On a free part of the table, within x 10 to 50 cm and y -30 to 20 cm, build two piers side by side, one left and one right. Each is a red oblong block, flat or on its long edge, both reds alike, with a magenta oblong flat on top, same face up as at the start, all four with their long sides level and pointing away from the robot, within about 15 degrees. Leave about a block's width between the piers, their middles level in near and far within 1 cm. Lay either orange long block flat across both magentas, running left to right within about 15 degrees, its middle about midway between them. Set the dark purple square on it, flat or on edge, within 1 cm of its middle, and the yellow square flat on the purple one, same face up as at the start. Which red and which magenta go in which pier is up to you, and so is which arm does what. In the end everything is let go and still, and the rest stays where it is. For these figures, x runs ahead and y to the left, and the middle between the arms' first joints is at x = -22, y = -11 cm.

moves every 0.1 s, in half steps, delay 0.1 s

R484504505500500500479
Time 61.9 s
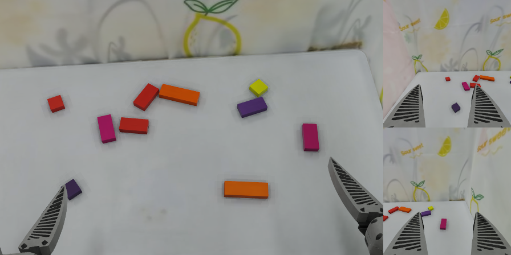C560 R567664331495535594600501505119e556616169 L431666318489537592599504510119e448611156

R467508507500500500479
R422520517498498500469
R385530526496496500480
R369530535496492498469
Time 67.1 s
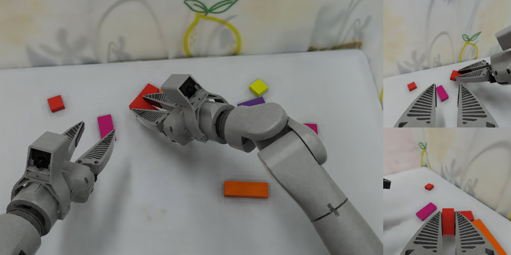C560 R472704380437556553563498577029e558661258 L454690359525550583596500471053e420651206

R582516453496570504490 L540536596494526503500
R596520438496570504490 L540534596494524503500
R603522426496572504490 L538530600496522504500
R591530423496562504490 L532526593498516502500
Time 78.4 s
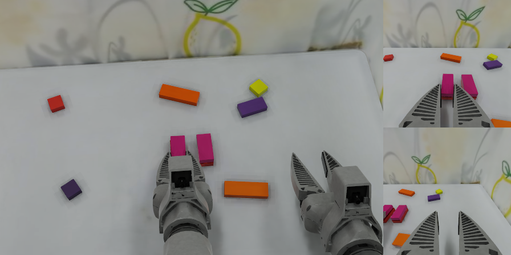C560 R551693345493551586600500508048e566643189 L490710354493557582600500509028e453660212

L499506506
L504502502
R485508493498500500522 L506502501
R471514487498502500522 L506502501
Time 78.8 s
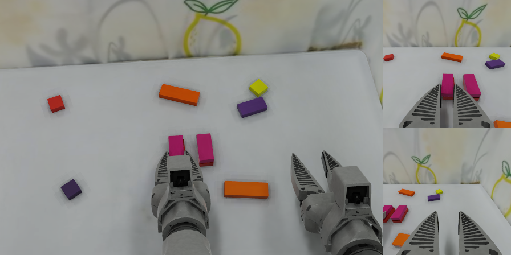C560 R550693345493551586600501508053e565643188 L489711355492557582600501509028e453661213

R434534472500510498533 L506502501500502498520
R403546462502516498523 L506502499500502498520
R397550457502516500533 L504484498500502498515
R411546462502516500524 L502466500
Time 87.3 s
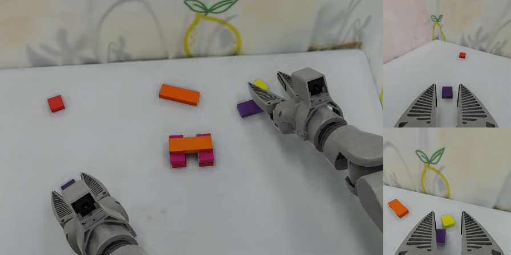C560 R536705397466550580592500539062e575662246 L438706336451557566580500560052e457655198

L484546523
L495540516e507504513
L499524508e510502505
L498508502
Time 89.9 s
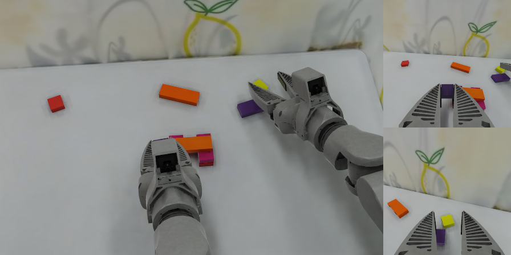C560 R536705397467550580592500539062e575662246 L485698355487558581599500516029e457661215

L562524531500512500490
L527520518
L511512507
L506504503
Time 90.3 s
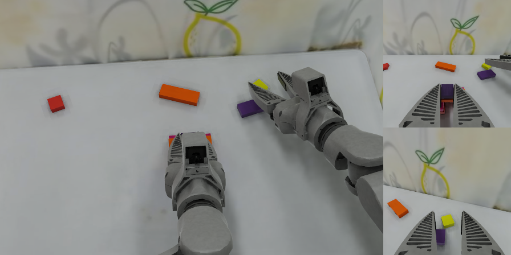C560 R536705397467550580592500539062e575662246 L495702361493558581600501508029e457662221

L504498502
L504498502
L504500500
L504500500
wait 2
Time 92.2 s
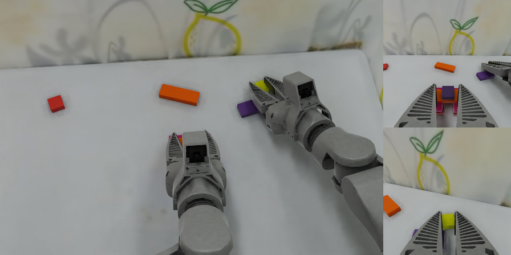C560 R534714402467549580592500538030e573662249 L495700361493557582600500508051e455662221

R500486498498500500492 L413460456502500502500
R500470498500500500492 L402488446504502502500
R491426489502504500490 L397504439504502502500
R480396474500508500490 L397502439504500500500
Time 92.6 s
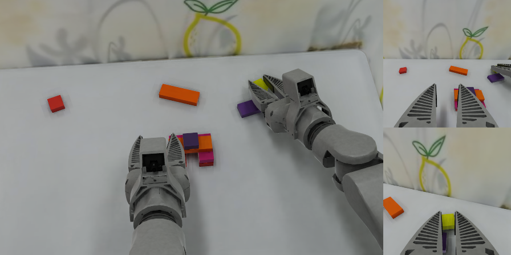C560 R533710401467550580592500538030e572663248 L477692353493555583600500509051e445660211

R447416441500514502490 L399504439504500500500
R423450415500520502490 L401504439504502500500
R405480396498522502490 L411506442
R409486396498524502490 L422506447502500500500e467434421
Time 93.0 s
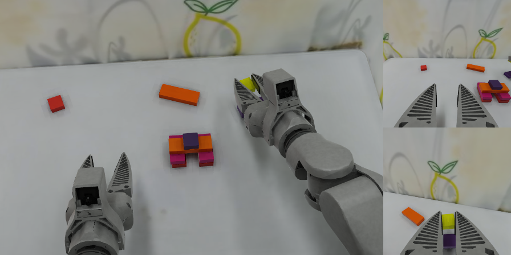C560 R522696388476550583596499528030e562663238 L455692343493552585600500509051e431650193

R411492396498524504490 L453504464e486456447
R412492396500524504490 L476504476
R423504411500518504490 L491500491
R430520424498514502490
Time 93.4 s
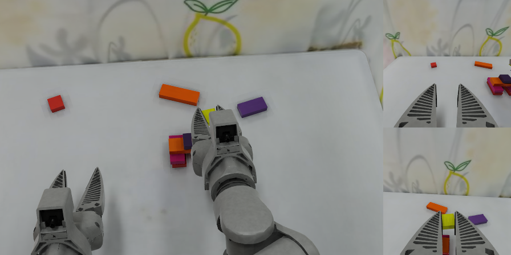C560 R505693370488549586599499515029e548658221 L446693337492551586600500509051e427642183

R463526459498508500490
R487526487
R506514503
R506506503
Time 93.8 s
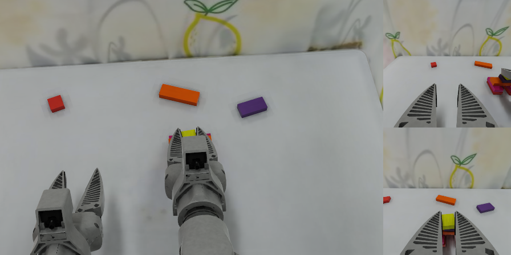C560 R495697361492550586600500510029e542654214 L446693336492551585600500509051e427641183

R506502503
R506502503
hold
hold
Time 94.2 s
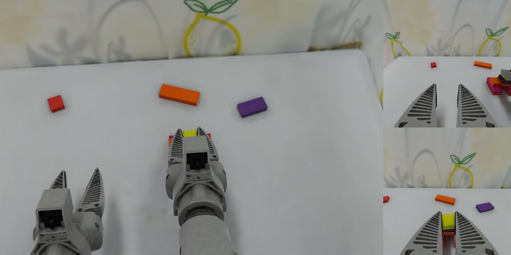C560 R496698361492550586600500509029e542654214 L446693337493551586600500509051e427641183

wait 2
R499504506
R497508510
R497504510
R497500508
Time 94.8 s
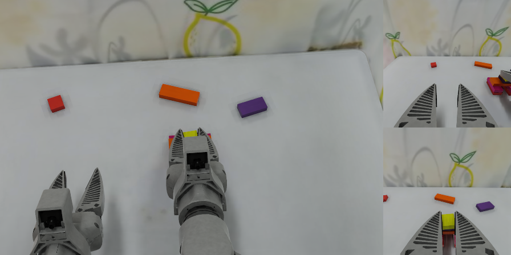C560 R496699362493550586600500509029e542655214 L446693337492551586600500509051e427641183

R498500504
hold
R498500502500500500525
R498500502500500500525
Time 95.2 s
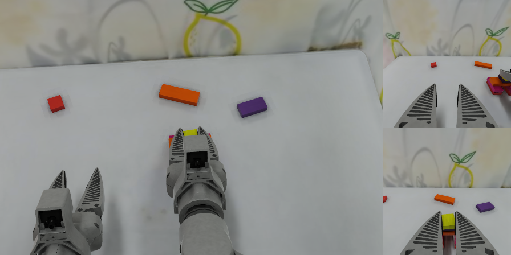C560 R496700362493550586600500509033e542655215 L446693337492551586600500509051e427641183

R498484502500500500517e507506507
R498468502e507506509
R515440483504498500500
R535424465
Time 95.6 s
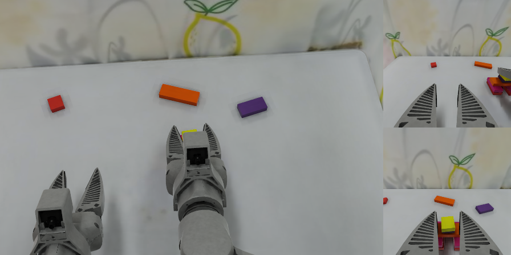C560 R496695362493550586600500508052e544655214 L446693337492551586600500509051e427641183

R562452435506498501500
R577482418510500499500
R579504416510500499500
R571508422506498499500
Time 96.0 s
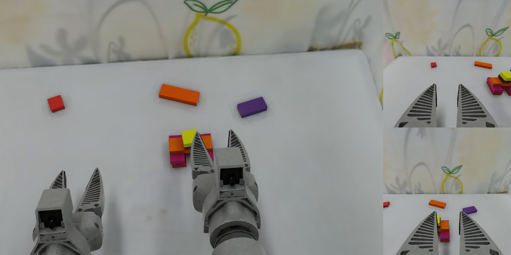C560 R509686351492544589600501508052e556652202 L446693337492551586600500509051e427641183

R545506446
R521506466
R507502487
R501502494
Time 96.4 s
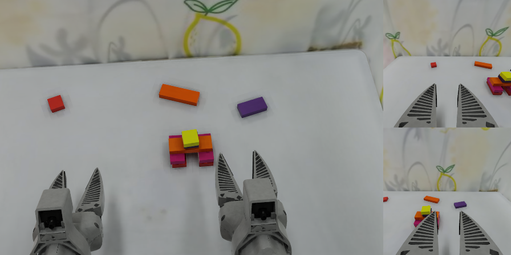C560 R517687342492543590600500509052e566646192 L446693337492551586600500509051e427641183

Re495494492
hold
hold
hold
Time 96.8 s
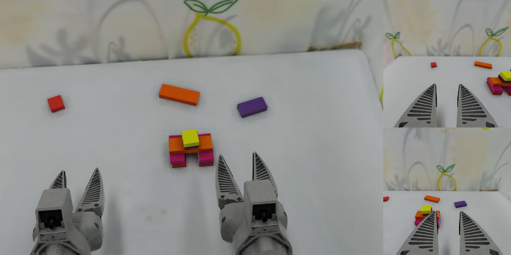C560 R517687342492543590600500509052e566645191 L446693337492551586600500509051e427641183

hold
hold
hold
hold
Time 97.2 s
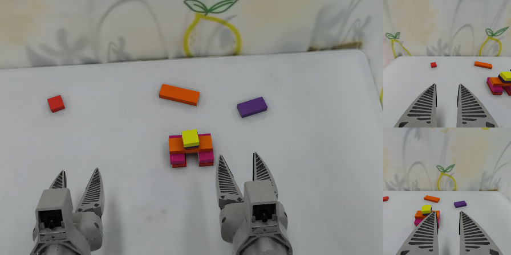C560 R517687342492543590600500509052e566645191 L446693337492551586600500509051e427641183

hold
hold
hold
hold
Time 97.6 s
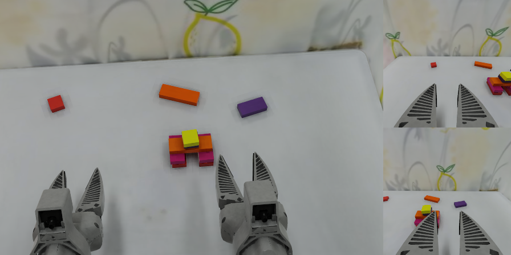C560 R517687342492543590600500509052e566645191 L446693337492551586600500509051e427641183

hold
hold
hold
hold
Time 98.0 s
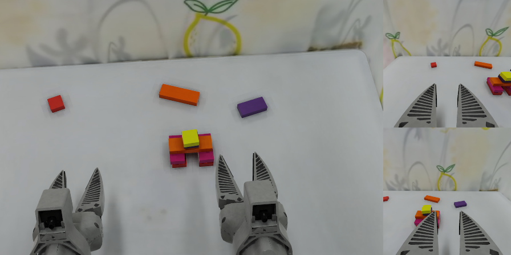C560 R517687342492543590600500509052e566645191 L446693337492551586600500509051e427641183

done
